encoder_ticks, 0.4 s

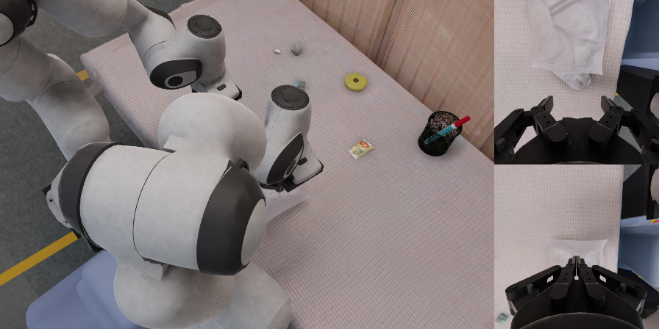R joints 11 -21 18 -169 12 148 71, 290 -109 133, 0 -1 -100, -99 14 0, 1. L joints -5 -20 -14 -171 -1 151 31, 300 172 120, 1 8 -100, -100 6 0, 85. Camera -123 -450 1106, 35 38 -86, 75 -67 0
2175,1805,2255,122,2181,3736,2857,1,1991,1820,1889,97,2039,3768,2400,85

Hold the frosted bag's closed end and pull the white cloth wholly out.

2184,1831,2265,117,2196,3767,2877,0,1999,1848,1871,93,2054,3792,2373,85
